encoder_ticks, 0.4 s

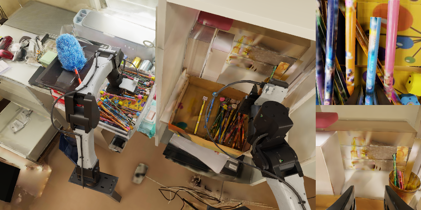R joints 30 67 85 -27 33 4, 344 -214 453, 99 -5 -14, -5 -100 1, 31. L joints 3 117 111 -86 10 93, 385 303 142, -2 -17 -99, -100 0 2, 13. Camera -97 -2 962, 50 13 -86, 28 -96 2
2393,2811,3014,1739,2419,2096,31,2084,3383,3316,1071,2160,3110,13

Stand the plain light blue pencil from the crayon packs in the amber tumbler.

2398,2800,3015,1738,2415,2105,32,2082,3390,3324,1062,2159,3160,0
